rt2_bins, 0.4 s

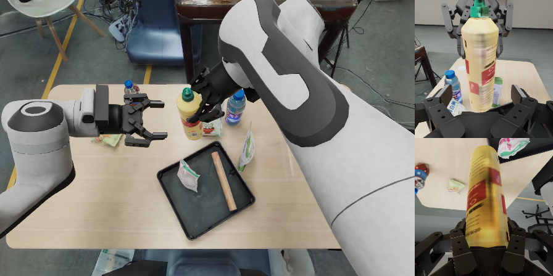R 516 38 381, -23 67 -71, -95 -32 1, 51. L 496 110 348, 22 -92 -31, -97 -23 0, 85. Camera 223 -32 895, 38 3 -92, 8 -100 -1

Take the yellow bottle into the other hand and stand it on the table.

0 128 128 128 128 128 128 223 134 100 119 128 128 128 1
